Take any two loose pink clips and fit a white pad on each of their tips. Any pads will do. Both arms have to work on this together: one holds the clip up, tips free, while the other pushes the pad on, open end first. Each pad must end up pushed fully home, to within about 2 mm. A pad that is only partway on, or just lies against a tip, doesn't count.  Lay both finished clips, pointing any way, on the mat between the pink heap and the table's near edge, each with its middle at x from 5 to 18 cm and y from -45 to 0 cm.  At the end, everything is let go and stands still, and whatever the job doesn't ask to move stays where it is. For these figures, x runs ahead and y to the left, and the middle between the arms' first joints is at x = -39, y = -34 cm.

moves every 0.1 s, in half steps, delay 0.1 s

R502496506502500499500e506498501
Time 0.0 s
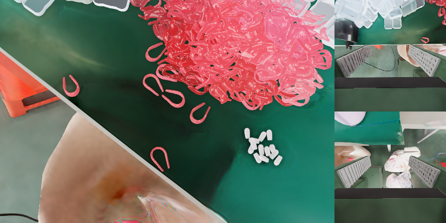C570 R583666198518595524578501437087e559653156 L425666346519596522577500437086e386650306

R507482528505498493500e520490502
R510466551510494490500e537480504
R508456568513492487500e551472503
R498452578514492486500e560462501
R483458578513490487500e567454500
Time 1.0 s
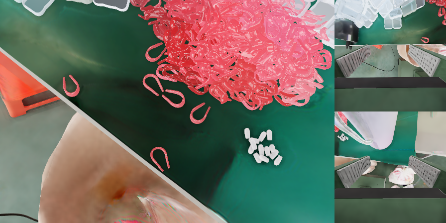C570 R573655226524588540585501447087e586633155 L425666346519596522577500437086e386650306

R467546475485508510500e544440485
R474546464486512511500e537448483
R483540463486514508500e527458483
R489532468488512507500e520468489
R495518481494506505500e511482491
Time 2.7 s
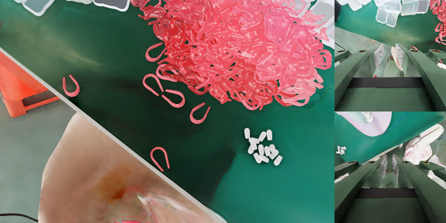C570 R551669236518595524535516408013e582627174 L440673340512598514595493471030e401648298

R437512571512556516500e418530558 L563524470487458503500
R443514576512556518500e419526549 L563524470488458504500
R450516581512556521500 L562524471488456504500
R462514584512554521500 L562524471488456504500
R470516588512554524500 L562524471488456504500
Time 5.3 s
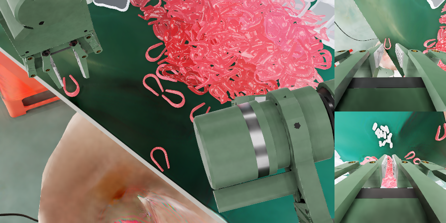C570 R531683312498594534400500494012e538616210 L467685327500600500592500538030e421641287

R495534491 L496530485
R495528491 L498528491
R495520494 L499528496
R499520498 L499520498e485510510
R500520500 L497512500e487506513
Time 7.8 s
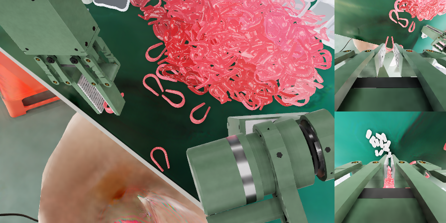C570 R530693310498594534400500494006e539622206 L482680313537588471586455476020e411645292

L529498479502538460500
L531498478503536459500
L534500475504534461500
L539498472504530461500
Re508494501 L536498474503520472500
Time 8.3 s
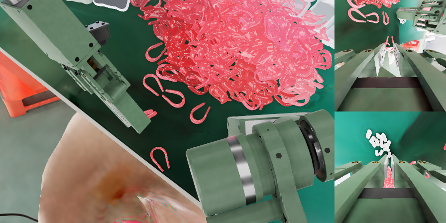C570 R530693310498594534400500494006e539622206 L492679307556570456548429449020e403650292

Re510494502 L532500477503510485500
L519500485502506493500
L502500496
hold
hold
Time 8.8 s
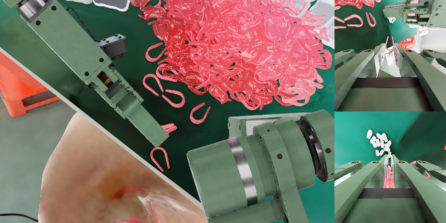C570 R530693310498594534400500494006e540622206 L497679303560564452536425445020e403651290

hold
hold
hold
R500478500501506504500
R500454500502512509500
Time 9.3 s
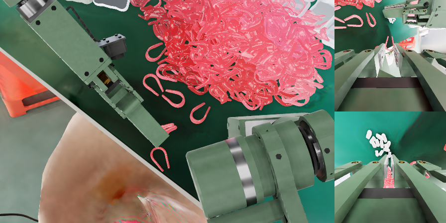C570 R530692310498594534400499495006e541622206 L497679303560564452536425444020e403651290

R499454498505536522500
R498462494508556535500
R497474487507560541500
R498482481505560542500
R496488475504558543500 L514502489
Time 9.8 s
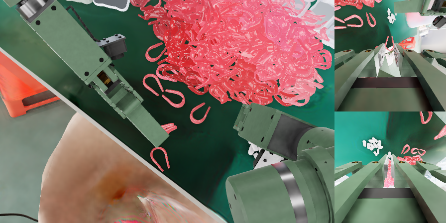C570 R529682308488590542412471537006e544628201 L497679303560564452536425444020e403651290

R493494472503558546500 L527504479498498501500
R486498470499556547500 L539508469
R478500469498554548500 L548510461
R468502479498534530500 L538506467498498501500
R458510483497512512500 L528504478
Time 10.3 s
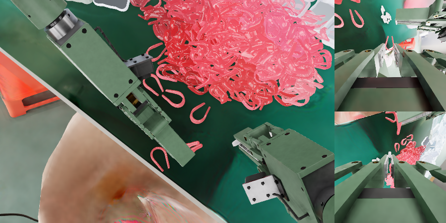C570 R526680301477582553461443572006e540642189 L507680296560564453537425445020e407650286

R474504493499504506500 L514502489
R493502498
hold
hold
R496498498
R492496493
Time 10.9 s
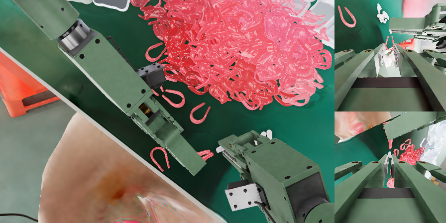C570 R521680300475581553466442574006e536644187 L509680294560564453537425445020e408650285

R495498497
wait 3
R499500498
R499500498
R495498497
R491496495
R489496493
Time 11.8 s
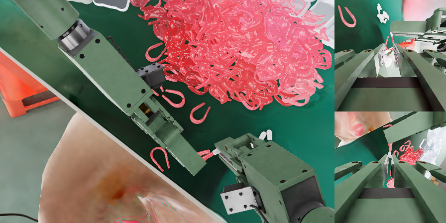C570 R520680298475581553466442574006e535645187 L509680294560564453538425446020e408650285

R489496493
R491496495
R491496495
R495498497
Re509502495
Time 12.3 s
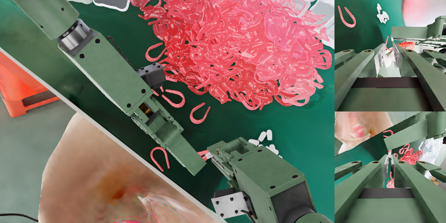C570 R518679297475581553466442574006e534645186 L509680294560564453537425446020e408650285

Re510502497
hold
hold
hold
R500500500502500499514
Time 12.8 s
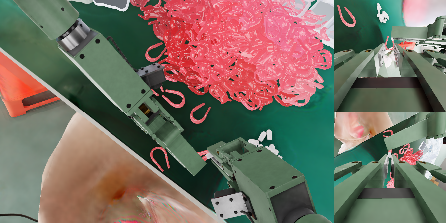C570 R518679297476581553466442574006e535645186 L509680294560564453537425446020e408650285

R500500500502500499508
R499500498500500500506
hold
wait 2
R506496498
R513490497
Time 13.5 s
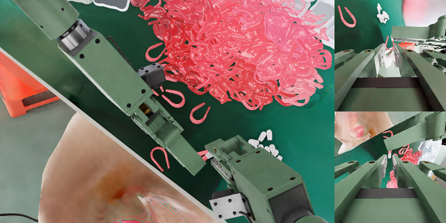C570 R517679297476581553466441573014e535645186 L509680294560564453537425446020e408650285

R523480494
R532472492
R524488501500484487500 L499500506512514490500
R513506510501468476500 L499500511525528480500
R514514514501454466500 L499498518536540471500
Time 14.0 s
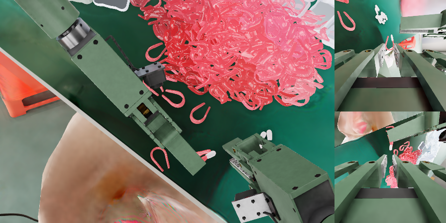C570 R523675296476582551456444570014e540642188 L509680294560564452529427438020e407650287

R518520516502442458500 L500496523545548464500
R519520518500438459500 L499498524548550464500
R517520517499438460500 L499498524548550464500
R518518519497438461500 L500496526547550463500
R517518517496436463500 L499498524547552463500
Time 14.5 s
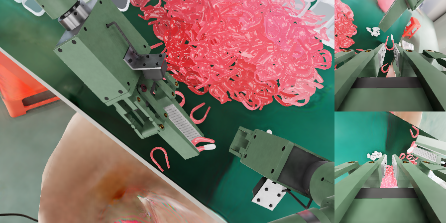C570 R527681301483590539409471528014e548631197 L510680300560564452471462412020e402648299

R517518517495434465500 L499498524547550463500
R518518519493434469500 L499496524547550463500
R514512514494450477500 L499496524548550464500
R509508511496464483500 L499496524548550464500
R502504506498480491500 L499496524547550463500
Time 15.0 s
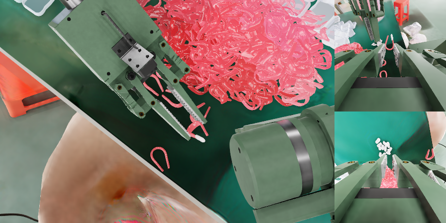C570 R531686305491596527403498474014e547617207 L510679306560564452427519435020e398644309

L500496526547550463500
L499498524547550463500
L500496523547550463500
L500496523547550463500
L499496524547550463500
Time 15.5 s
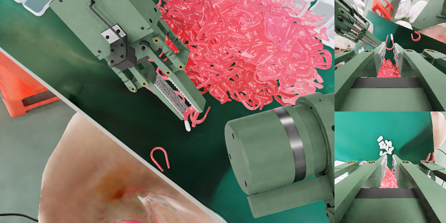C570 R532686305492596526405500469014e546615209 L510678313560564452425566495020e395639316

L499498518536538471500
Re492506499 L500498513527528479500
Re492506499 L501498507514514489500
hold
hold
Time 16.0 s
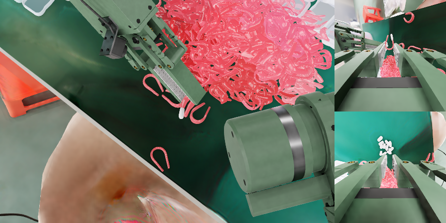C570 R531686305492596526405500469014e545615209 L509677316560564452444576532020e395637319

hold
hold
hold
hold
hold
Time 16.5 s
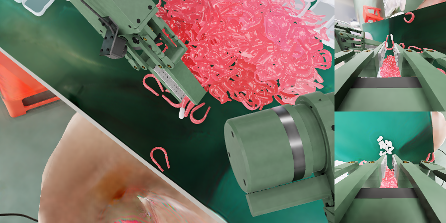C570 R532686305492596526405500469014e545615209 L509677316560564452444576532020e395637319

R500512500500498500500
R499524498500494503500
R499526498
R502522499
R502514499
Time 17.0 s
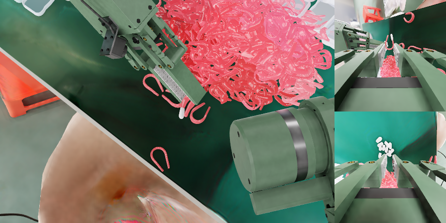C570 R531690305490596526406499466014e544616208 L509677316560564452444576532020e395637319

R500508500
R500504500
hold
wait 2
R500500500502500499495
R500500500500500500495
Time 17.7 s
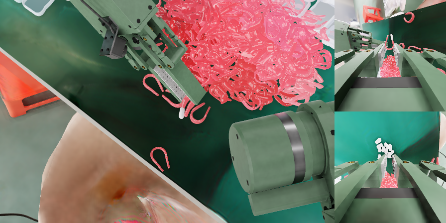C570 R531692305490596526406499466014e544617208 L509677316560564452444576532020e395637319

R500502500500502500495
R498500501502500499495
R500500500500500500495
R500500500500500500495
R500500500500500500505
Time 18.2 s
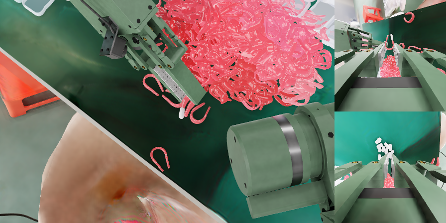C570 R532692305490596526406500466006e544617208 L509677316560564452444576532020e395637319

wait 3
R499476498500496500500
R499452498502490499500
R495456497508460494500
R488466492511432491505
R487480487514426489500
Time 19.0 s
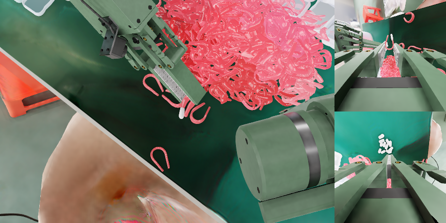C570 R530684304487595527416504445000e547616208 L509677316560564452444576532020e395637319

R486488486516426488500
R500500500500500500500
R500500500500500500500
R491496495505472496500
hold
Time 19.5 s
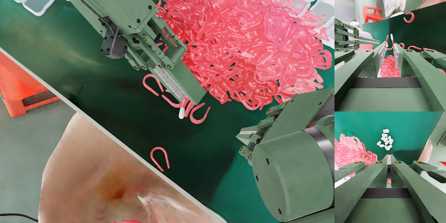C570 R528682303482594528441513420000e551617206 L509677316560564452444576532020e395637319

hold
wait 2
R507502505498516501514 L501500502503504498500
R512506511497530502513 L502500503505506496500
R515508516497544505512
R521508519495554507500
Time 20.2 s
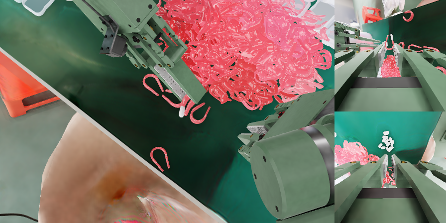C570 R530682304485594530429511430011e550617206 L510677317560564452445577534020e395636320

R521510519498556507500
R519508521498556507500e475506504
R518510519499556508500e472500507
R516508520502556509500
R515508516501542507500
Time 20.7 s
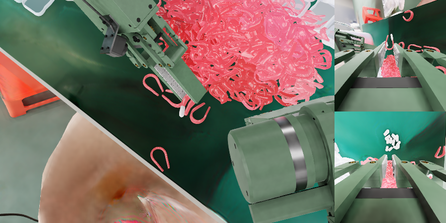C570 R536685310496594533402503479012e545618208 L510677317560564452446577534020e395636320

R512506511501530504500
R507502505500516503500
hold
hold
hold
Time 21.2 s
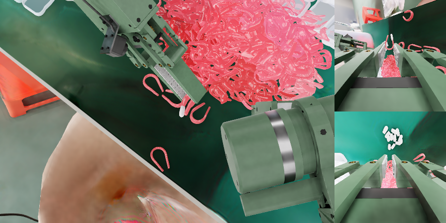C570 R538686312499594534400500498012e542617208 L510677317560564452446577535020e395636320

hold
R500518503
R499534506502498499500
R500530500
R500524497
R500516500
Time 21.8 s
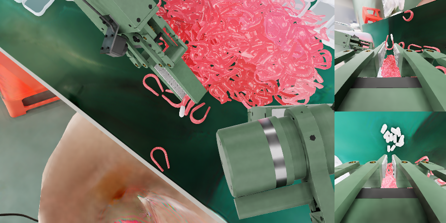C570 R537691312499594535400500497012e541619208 L510677317560564452446577535020e395636320

R500510500
R501504494
R500500487
R502502486
R501502489
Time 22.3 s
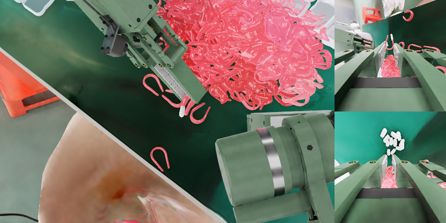C570 R537693311499594535400501496012e542621207 L510677317560564452446577535020e395636320

R501500494
hold
hold
hold
R502500499
R503500498
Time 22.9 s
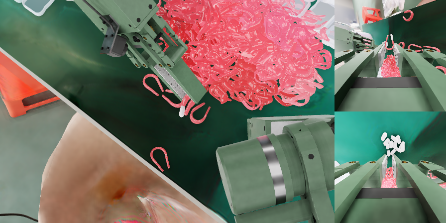C570 R538693310499594534400501497012e543622205 L510677317560564452446577535020e395636320

R502500496
R501500494
R500500497500500500495
R500502500500500500495
R500500500500500500495
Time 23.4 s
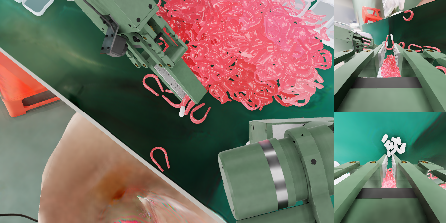C570 R538693309499594534400501497008e543623205 L510677317560564452446577535020e395636320

R499500498500500500495
R500500500500500500495
R502500499500500500495
R500500500500500500505
hold
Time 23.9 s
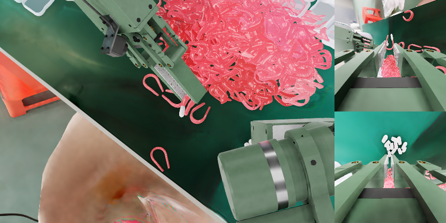C570 R538693309499594534400501497006e543623205 L510677317560564452446577535020e395636320

hold
hold
R499472498500496500500
R496446495500492500500
R485452491504462492500
R476466483504430486500
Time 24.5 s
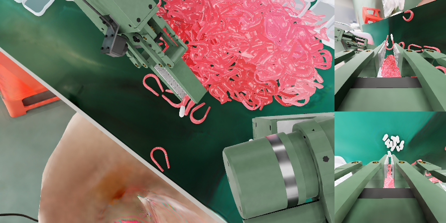C570 R537688308498594534400501494006e545621205 L510677317560564452446577535020e395636320

R477482480506422485500
R479492483509422485500
R481498482512422486500
R481496482516420485500
R481498482516420485500
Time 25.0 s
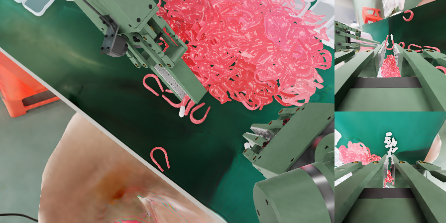C570 R530682303484592536439519423006e553624201 L510677317560564452446577535020e395636320

R483500485517422483500e514510486
R483500485520422484500e512514483
R479500483523422484500
R482498484526424484500
R482500484526424484500
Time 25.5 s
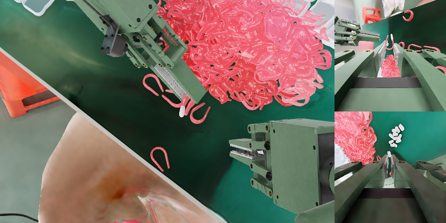C570 R524682299470588536514542410006e559626196 L510677317560564452446577535020e395636320

R481502482527426483500
R478500482530428483500
R470500478532430485500 L520502484502502499500e508496501
R463500473533432487500e502522478 L538506467e523496494
R473502498519462492500e489512499 L542508463503502500500
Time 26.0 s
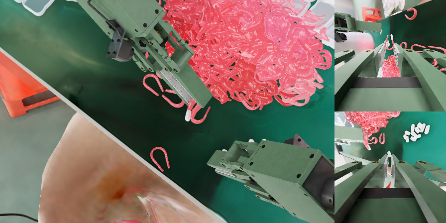C570 R517682294457583536573555459006e564628192 L513678314560564452447577536020e396636320

R482502525506490498500 L544506465
R491498517 L522502480
R497498502 L503500495
hold
hold
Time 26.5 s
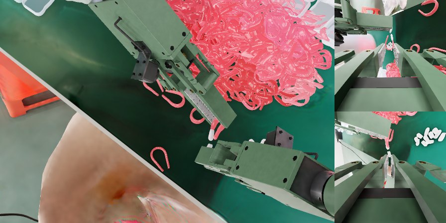C570 R514682296455582536578555470006e562628193 L519679309560565452447576537020e401636317

hold
R504496505
R508492507
R505494503
hold
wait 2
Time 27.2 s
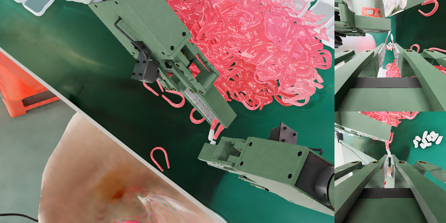C570 R515681297455582536578555470006e562627194 L519679309560565452447576537020e401636317

hold
R498500501
R502496506
R505494509
R505494509
R505494509e486500508
R505494509e485502510
R502494509
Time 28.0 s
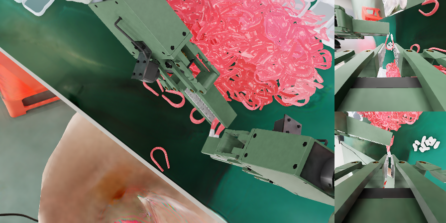C570 R516679299455582535578555470006e561626196 L520679309560565452447576537020e401636317

R501496504
hold
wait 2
R501500502500500500514
R501500502500500500508
R500500500500500500506
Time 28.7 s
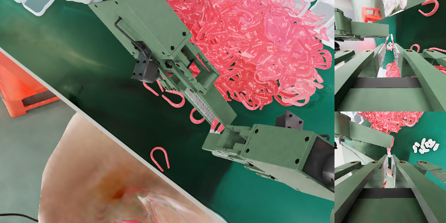C570 R516679300455582535578555470011e560626196 L520679309560565452447576537020e401636317

hold
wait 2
R501496494
R503490488
R506482475
R507476464
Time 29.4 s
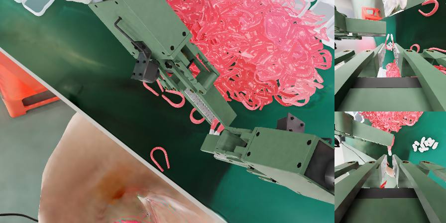C570 R516677298455582535578555470014e561626196 L520679309560565452447576537020e401635317

R511490481491520505500 L483500504502500506500
R514504502479538509500e482506507 L463500509504498515500
R517506509472550512500e474500516 L459500513507492528500
R517506512468564518500 L460500511510488538500
R520506512468568518500 L466496509513488541500
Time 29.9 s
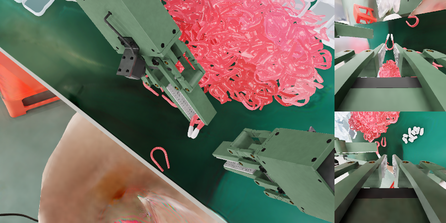C570 R520676295460585535557553437014e559628195 L511679310549576457433564537020e402632320

R520508512468568515500 L469496509513488541500
R520508512471568515500 L470496511514486540500
R520506512471568515500 L471498508516484539500
R522508511473570514500 L471498508517484537500
R520506512476572514500 L468500511519484536500
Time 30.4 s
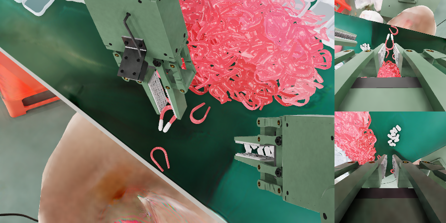C570 R526678298468589533500535406014e555626199 L502680313522593472411531533020e414621322

R519508511477572516500 L466516509518486532500
R520508512478572515500 L465532508517486530500
R520506512478572515500 L480540503511492517500
R520506512480572513500 L497546500
R515506509486556508500 L497538500
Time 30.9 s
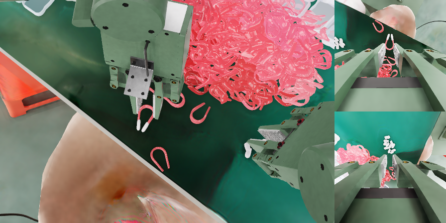C570 R533681302480593531428507431014e549623204 L494687315497599488403500524020e424615317

R509504505491540507500 L497524500
R505502503495520504500 L500514500e503514488
L500508500e503512488
L500504497
hold
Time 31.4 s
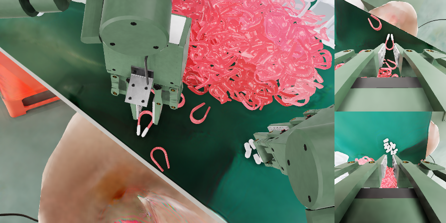C570 R535681303483594530413500451014e547621205 L494692315497599488403500524020e423618315

hold
hold
L500500500500500500514
L500500500500500500513
L500500500500500500511
hold
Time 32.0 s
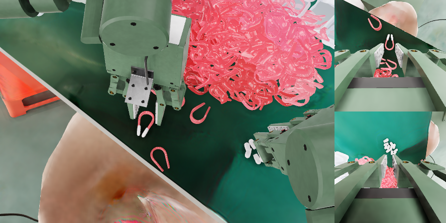C570 R535681303483594530413500451014e547621205 L494692315497599488403500524030e423618315

hold
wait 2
L500488500
L500476500
L503470495503482500500
L505466491506466501500
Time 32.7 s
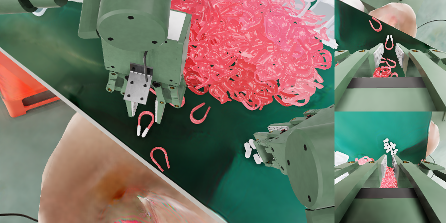C570 R535681303483594530413500451014e547621205 L494689315497599489402500521031e424618315

L508466475507456502500
L512468460510444502500
L516484449511442501500
L518502442510442500500
L512514454507456499500
